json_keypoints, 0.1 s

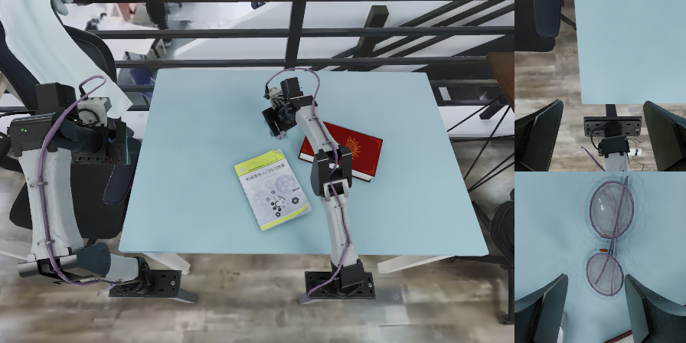R 555 -121 40, 40 33 -85, 58 -81 -5, 61. L 269 341 300, 45 -2 -89, -1 -100 1, 87. Camera -97 -36 957, 46 0 -89, 1 -100 1
{"right": {"points": [507.4, -161.4, 142.7, 531.7, -88.7, 42.0, 578.6, -154.1, 38.3]}, "left": {"points": [214.7, 343.1, 407.5, 268.1, 287.5, 301.1, 269.5, 394.5, 299.7]}}

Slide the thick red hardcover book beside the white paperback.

{"right": {"points": [497.7, -167.8, 189.8, 533.9, -96.9, 91.3, 576.3, -166.0, 90.5]}, "left": {"points": [214.5, 343.0, 407.6, 268.0, 287.4, 301.2, 269.3, 394.4, 299.7]}}
